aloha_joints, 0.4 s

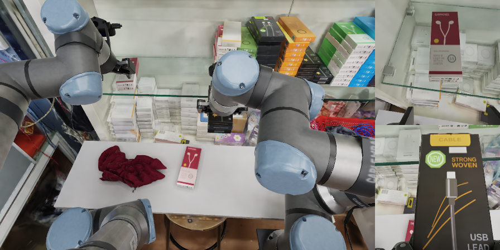R joints -16 -60 -122 -80 60 75, 343 -81 308, 52 -3 -85, -5 -100 0, 69. L joints -75 -61 -119 -57 86 6, 439 267 373, 54 7 -84, 13 -99 0, 88. Camera -119 -6 773, 66 4 -75, 4 -100 -2
[-1.311, -1.063, -2.080, -0.997, 1.502, 0.108, 1.00, -0.272, -1.047, -2.133, -1.402, 1.039, 1.309, 0.79]

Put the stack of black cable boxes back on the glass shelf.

[-1.311, -1.063, -2.080, -0.998, 1.502, 0.108, 1.00, -0.306, -1.084, -2.091, -1.371, 1.046, 1.239, 0.35]
